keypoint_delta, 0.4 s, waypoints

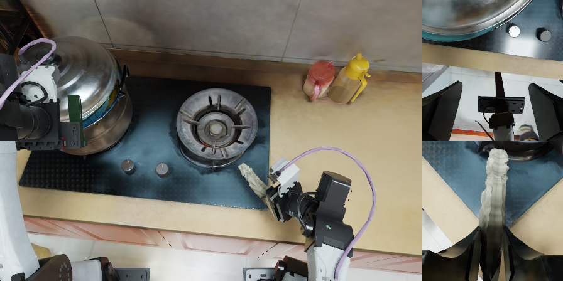R 151 775 226, -56 56 61, 75 3 66, 25. L -312 581 288, 1 88 48, 100 -2 2, 87. Camera 895, 0 90 44, 100 0 0

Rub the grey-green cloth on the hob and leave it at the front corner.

R454491513527495530489490496 L500500500
